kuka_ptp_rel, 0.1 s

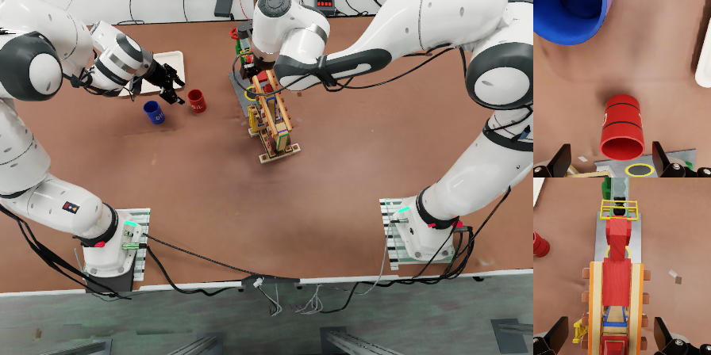R joints 28 15 28 -108 -26 132 52, 428 -8 268, 31 7 -95, 30 -95 3, 90. L joints -22 16 8 -130 -57 140 -62, 505 300 102, 1 -51 -86, 100 5 -2, 86. Camera -257 11 1030, 39 -1 -92, -5 -100 -1

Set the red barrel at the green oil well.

R: GRIP(89.5)
L: PTP_REL {A1 -0.02, A2 -0.03, A3 0.03, A4 0.02, A5 0.18, A6 -0.05, A7 -0.11}
L: GRIP(85.3)
